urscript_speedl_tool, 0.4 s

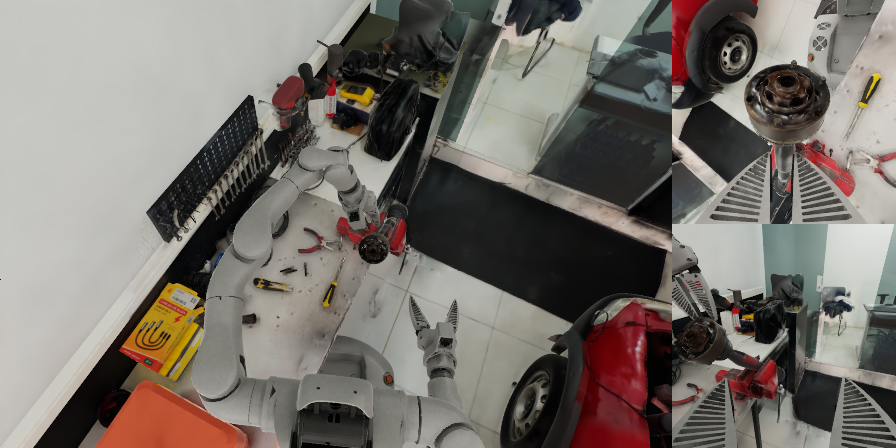R 314 1173 422, 10 35 93, 99 -1 -10, 119. L 143 1167 678, 37 93 1, -93 37 -1, 23. Camera 1562, 2 86 50, 100 -2 0

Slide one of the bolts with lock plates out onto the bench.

speedl(in_tool([0.000, 0.000, 0.000, 0.00, 0.00, 0.00]), a=5) # right
rq_move(2) # right
speedl(in_tool([0.009, -0.003, 0.025, 0.00, -0.01, 0.00]), a=5) # left
rq_move(202) # left
